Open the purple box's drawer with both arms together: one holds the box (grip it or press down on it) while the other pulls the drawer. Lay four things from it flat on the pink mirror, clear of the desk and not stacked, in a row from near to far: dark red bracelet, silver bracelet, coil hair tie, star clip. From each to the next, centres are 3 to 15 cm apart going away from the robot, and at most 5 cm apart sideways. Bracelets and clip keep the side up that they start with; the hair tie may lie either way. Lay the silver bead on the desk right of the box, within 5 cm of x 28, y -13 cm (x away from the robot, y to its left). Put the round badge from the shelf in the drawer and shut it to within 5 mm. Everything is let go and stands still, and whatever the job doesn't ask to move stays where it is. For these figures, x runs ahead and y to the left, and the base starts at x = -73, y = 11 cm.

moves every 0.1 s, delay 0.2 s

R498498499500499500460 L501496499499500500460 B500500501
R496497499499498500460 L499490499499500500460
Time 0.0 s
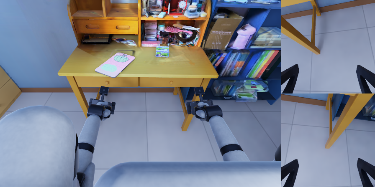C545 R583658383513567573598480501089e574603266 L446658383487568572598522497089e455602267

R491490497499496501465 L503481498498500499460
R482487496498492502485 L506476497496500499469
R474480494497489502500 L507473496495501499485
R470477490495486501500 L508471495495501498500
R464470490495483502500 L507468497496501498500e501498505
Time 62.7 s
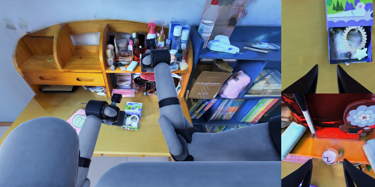C545 R510608402491564576599499513046e529591289 L473653349515589542598493479029e451610254

L533497508502502498500e523504506
L520497506e520504503
L517502503501500499500
L515508501
L513509501
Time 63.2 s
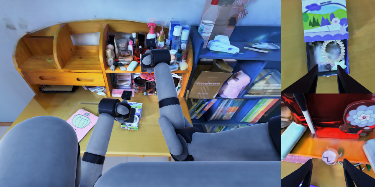C545 R510608402491564576599499513046e529591289 L485652353518587546597492476029e459611256

L510505502501500500500
L508503502
L504506500e510501498
L501507500e510502497
L503508499
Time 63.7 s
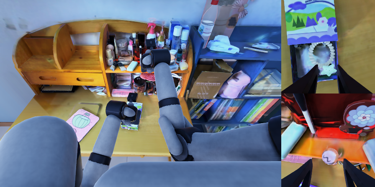C545 R510608402491564576599499513046e529591289 L490655353518587546597493475029e461612257

L502507500
L502507500
L502504500
L501501499
hold
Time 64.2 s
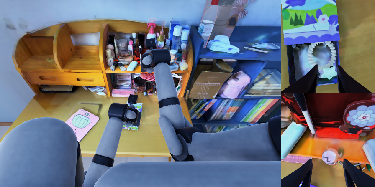C545 R510608402491564576599499513046e529591289 L491659353518587546597493476029e463612256

hold
hold
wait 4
L501501501
L500505501
L500508500
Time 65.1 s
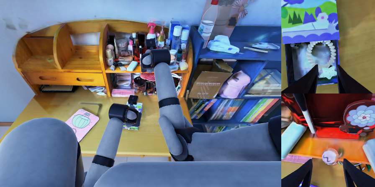C545 R510608402491564576599499513046e529591289 L491659353518587546597493476029e464612255

L500508499
L500504499
L500505499
L500507499
L499505499
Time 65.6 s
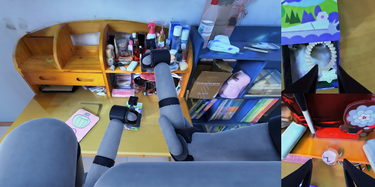C545 R510608402491564576599499513046e529591289 L491662354518587546597492476029e464612255

L500502499
Le504500499
hold
hold
hold
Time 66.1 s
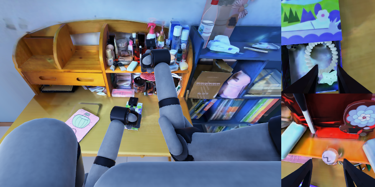C545 R510608402491564576599499513046e529591289 L491663354518587546597493476029e464613255

hold
L499499499499500500495
L499499499499500500495
L500499500500500500495
L501499500500500500495
L500498500500500500495
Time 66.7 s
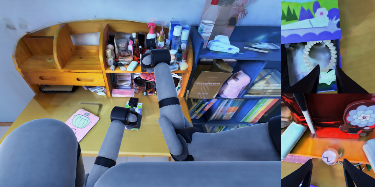C545 R510608402491564576599499513046e529591289 L491664353518587545597493476024e465613255

L499498500500500500495
L499499500500500500508
hold
hold
hold
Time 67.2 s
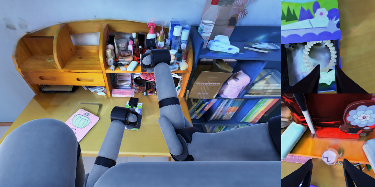C545 R510608402491564576599499513046e529591289 L491664353518587545597492476023e465613255

L499496501
L498492502
L498485502
L498479503
L498478504
L498481503
L499489502
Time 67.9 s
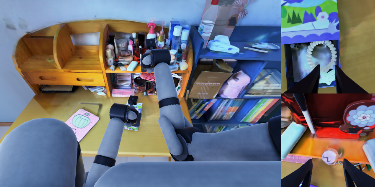C545 R510608402491564576599499513046e529591289 L491659353518588545597493475023e465613256

L500494502
L501497501
L501497501
L500497500
L500497500
L500497501
L500497500
L500498500
L500498500
L500497501
L500497501
L500498500
L500498500
L500497501
L500497501
L500498500
L500498500
L500498500
L500497501
L500497501
L499498501
L499498500
L499498500
L500498501
L496497502
L493498502
L485498504
L480498505499501500500
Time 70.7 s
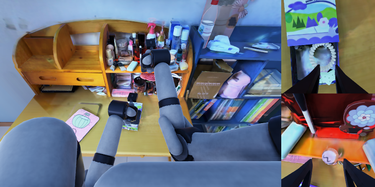C545 R510608402491564576599499513046e529591289 L490656354518587545597492476023e464612257

L470498508
L465498509498501501500
L471500506
L473499506
L470500507498501500500
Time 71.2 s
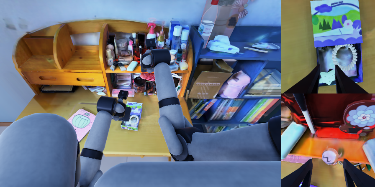C545 R510608402491564576599499513046e529591289 L477655358518588544597492476023e456610259

L462500508
L462497511499501501500
L465498510498501500500e471481511
L463498510e472479511
L460497510499500502500
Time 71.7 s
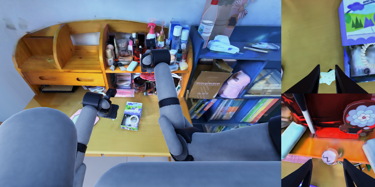C545 R510608402491564576599499513046e529591289 L463656361520589540596491474023e446605263

L460497510
L462497510499501501500
L462497510498501501500
L462496510
L462495511499501501500
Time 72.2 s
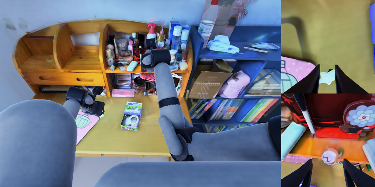C545 R510608402491564576599499513046e529591289 L444656365519591538596491474023e435596268

L463498509
L461498510499500502500
L465497509
L469500509499501502500
L470505508
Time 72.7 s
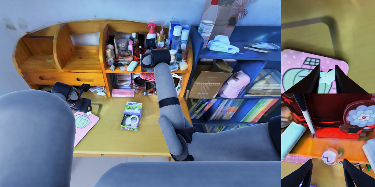C545 R510608402491564576599499513046e529591289 L427657369519592535596490474023e429586274

L475513506
L484517506
L496518504
L499514503
L499505504500501500514
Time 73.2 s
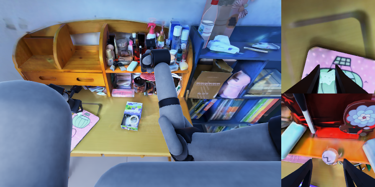C545 R510608402491564576599499513046e529591289 L414663372517592534596492474023e430581281

L500499503500500500511
L500496504501500500506
L500498502
hold
L500498501
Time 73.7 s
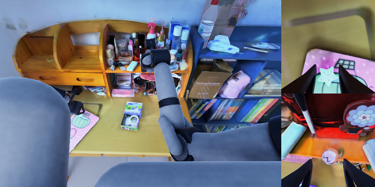C545 R510608402491564576599499513046e529591289 L414666372518592534596491473034e432581283

L500491501
L500485500
L503474499500500501495
L506468496499499501495
L519480493499499501495
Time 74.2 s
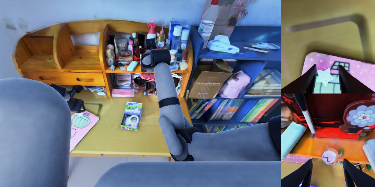C545 R510608402491564576599499513046e529591289 L415661374519592535596491473033e431581282

L528494490500498502495
L534503487499497501495
L524504490499498500495
L524501494
L529499493500498501500
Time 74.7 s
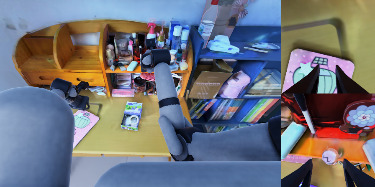C545 R510608402491564576599499513046e529591289 L426655370516593535597493475023e429586275

L537500492500497500500
L529502493
L527502493499499500500
L528499493500498502500
L539499494501498501500
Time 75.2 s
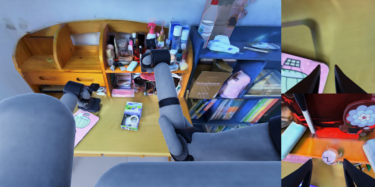C545 R510608402491564576599499513046e529591289 L440655367513593535597494478021e435593272

L528502493
L526502492499498500500
L528500492
L537500492500498501500e523513496
L526501494
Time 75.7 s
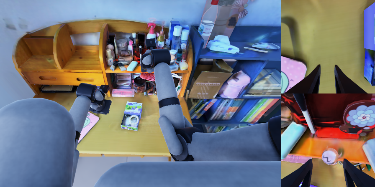C545 R510608402491564576599499513046e529591289 L454655364511593536598496481021e444600270

L528500494500499500500
L531499493500498501500
L536499492
L526500493500499500500
L517501495
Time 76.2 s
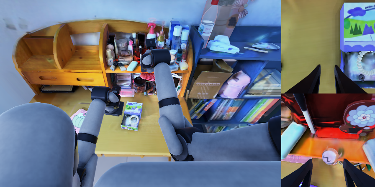C545 R510608402491564576599499513046e529591289 L470655362508593537599498484021e454606269

L516502496500498502500
L517502496e523505497
L515502496
L513502496
L508500497
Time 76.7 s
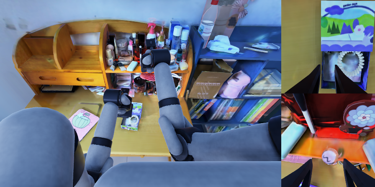C545 R510608402491564576599499513046e529591289 L479656360505593537599500486021e464609267

L504501499
L504504499
L505505499e511501498
L504507498e512501498
L507506498
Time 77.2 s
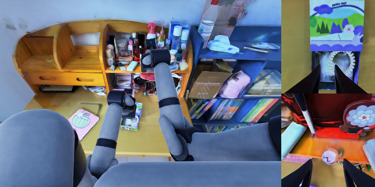C545 R510608402491564576599499513046e529591289 L482657359506593537599499486021e467610266

L505503499
hold
hold
hold
R500502504 L500505499
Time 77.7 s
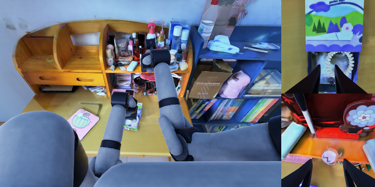C545 R510608402491564576599499513046e529591289 L484659359506593537599499486021e470610266

R500506508 L500510499
R501510512 L500513497
R499506514 L500512498
R498504511 L499511499
R498503507 L499510499
R499504503 L499506499
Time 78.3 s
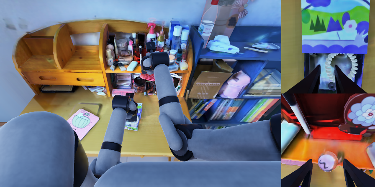C545 R510613406491565576599499512046e529589291 L484663359506593537599499486021e470611265

R499504501 L499502499
R500502501 L499500499500499500495
L499499500500499500495
L500499500500500500495
L499498500500500500495
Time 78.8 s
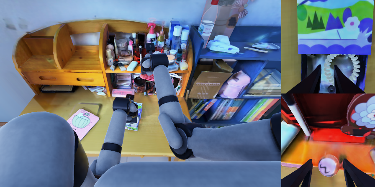C545 R510615407491564576599499513046e529589291 L484666359506593537599499486018e471611265

L498499500500500500495
L498498500500500501495
L499498500500500500495
L498499500500500500495
L499498501500500500495
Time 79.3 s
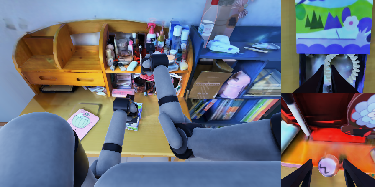C545 R510615408491564576599500513046e529589291 L484666358506593537599499486010e471611265

L499498501500500500508
hold
R500499500500500500495
R500499500500500500495
R500499500500500500495
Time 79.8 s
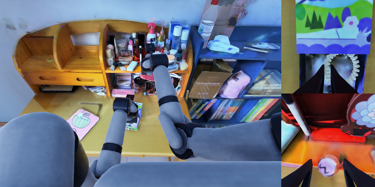C545 R510615408491564576599499513046e529589291 L484666358506593537599499486009e471611265

R500499500500500500495
R500499500500500500495
R500499500500500500495
R500499500500500500495
R500499500500500500495
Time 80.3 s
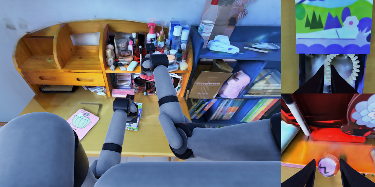C545 R510615408491564576599499513036e529589291 L485666358506593537599499486009e471611265

R500499500500500500495
R500499500500500500495
R500499500500500500495
R500499500500500500508
hold
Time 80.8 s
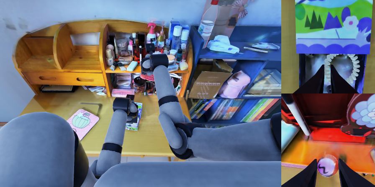C545 R510615408491564576599499513032e529589291 L485666358506593537599499486009e471611265

L500497500
L500495500
R500493499 L500493500
R500488497 L499492500
R499483491 L499493498
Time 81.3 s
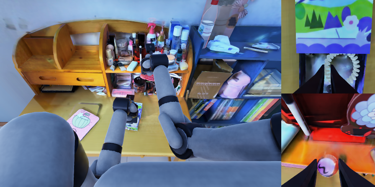C545 R510615408491564576599499513032e529589291 L484666358506593536599499486009e471611265

R499480487 L498495495
R498484485 L498497493
R501490486 L498500491
R500495491 L499500494
R500496497 L500499497
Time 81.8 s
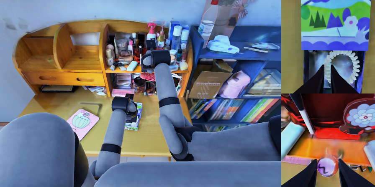C545 R510609403490564576599500513032e529591289 L484664357506593537599499486009e470611264

R499496499 L500494498500501500500
R499496499 L499490498501503500500
R499496499 L500487499502504500500
R499496499 L501488498501504500500
R499496499 L502489499501503499500
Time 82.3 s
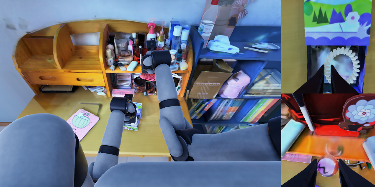C545 R510609402490564576599500513032e529592288 L482662356506592538599500485009e469611262

R500497499 L501489500501503499500
R500498499 L501492499
L501492500501502500500
L502491499501503500500
L502490499501503500500
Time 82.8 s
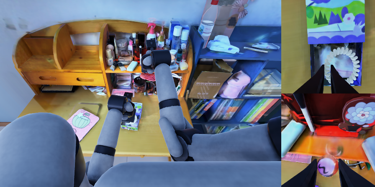C545 R510608401491564576599499512032e529592288 L482659356508592538598499481009e465611262

L502493500
L503496499
L503497499
L503498499
L503498499
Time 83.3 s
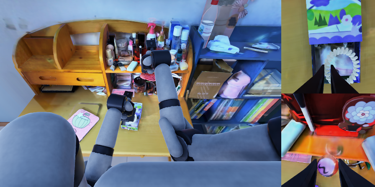C545 R510608401491564576599499512032e529592288 L482657356508592539598500479009e464611262

L502498499
L502498499
L503498499
L503497499
L503498499
L503498499
L503498499
L503498499
L502498499
L502498499
L501498500
L501498500
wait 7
R503500496500498500500 L496499500
R506502492 L493499500
R511508484499495500500 L483499500
R514512477498492500500 L474499501
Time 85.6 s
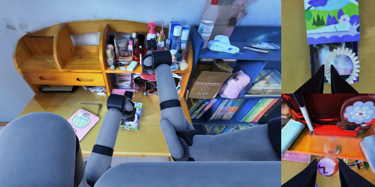C545 R512608400491564576599498513032e531593287 L482656355509592539597500478009e463610262

R520514473498492500500 L465499502
R520515471498492500500 L465499502
R517514473498492499500 L467497503500500501500
R517517475498492499500 L467497503
R517518475499491500500 L465498503
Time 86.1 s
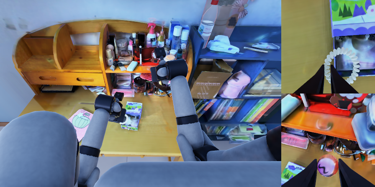C545 R520612389482565574597499525032e544602279 L469657355509592538598499478009e454609261

R519521473498490500500 L460500503500499501500
R513515484499494500500 L474500502e480489501
R514515488500494500500 L475500501e479488501
R513518485501490501500 L467499502
R521526481500489499500 L457501501499499501500
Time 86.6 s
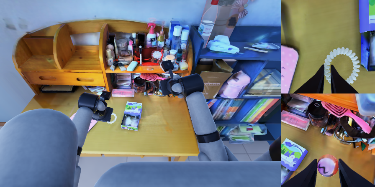C545 R526621377472567569592499539032e559608269 L455657356510592537598498478009e444604260

R514520486498493499500 L473500502
R511517488499493500500 L474499503
R511517488501490501500 L468499503500500500500
R520528483500489500500 L458500501
R512522486499493500500 L472497502
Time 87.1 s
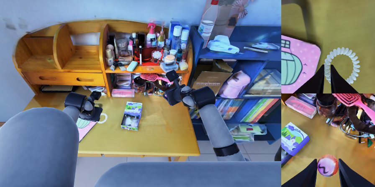C545 R532630370461567564585499553032e571609261 L441658356510593536598498478009e435599260

R512519488499494500500 L475498502
R512520487500490501500 L468499502499500500500
R519527484499490499500e525491485 L461501500
R517531482498491499500 L462501503
R515526484499491500500 L465505503
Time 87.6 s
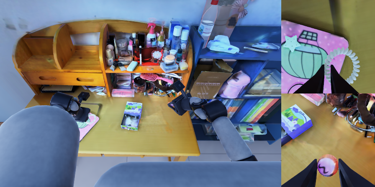C545 R538640363451566557575498566032e581608252 L425659356509593534598498478009e429594261

R513519489500493500500 L471514501
R510514491499496500500 L478519501
R505506496 L487518502
R504502500 L492515501
R503500501 L497507503500500500514
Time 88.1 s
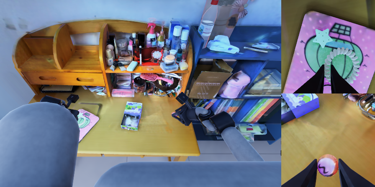C545 R542650357445567550567499575032e587606247 L411665356508593535598499479009e425590263

R503500501 L498501502500500500508
R503500501 L499498503
R503500501 L499498501
R503500501 L498498501
R502499501 L498499501
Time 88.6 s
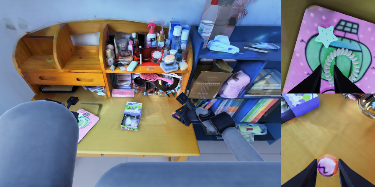C545 R543650357445567550567499575032e588606247 L411668356509594534598499479018e426590264

L498499501
L498499501
L498498501
L498492501
L499487501
L503476501
L503469499
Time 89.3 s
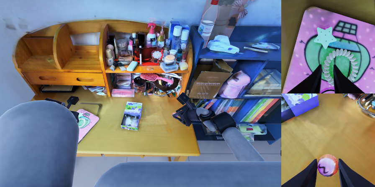C545 R543651357445567550567499575032e588605247 L411666357509593535598499479018e426590264

L517478498500499501506
L528490496499498501506
L533497495e508508498
L537500496498499499500e510509500
L535499496
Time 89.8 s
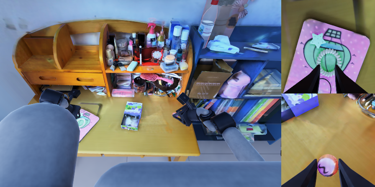C545 R543651357445567550567499575032e588605247 L418656357506594535598501480023e426591262

L539499498499499499500
L539500497
L539501497499499499500
L538500497499499500500
L538500497498499500500
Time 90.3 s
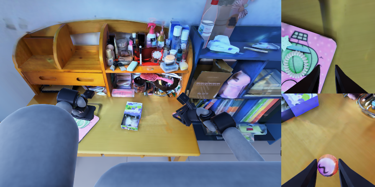C545 R543651357445567550567499575032e588605247 L436655355506594532598500482023e433597262

L536499498
L536499499499498500500
L536498498
L537499497499498500500
L537499497
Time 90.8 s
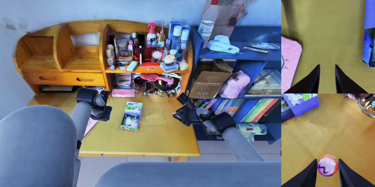C545 R543651357445567550567499575032e588605247 L455655354506595530599499483023e445604264

L537499498499498500500
L537500497
L532501496498499500500
L520501496
R499498500 L516502497
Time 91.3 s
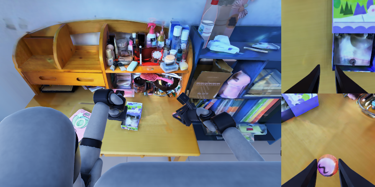C545 R543651357445567550566499575032e588605247 L473655353505595530599500485023e458608266

R498497500 L512503498
R498498500 L514505497498499501500
R499499500 L512504497
R498499500 L508503497
R499499500 L504502498
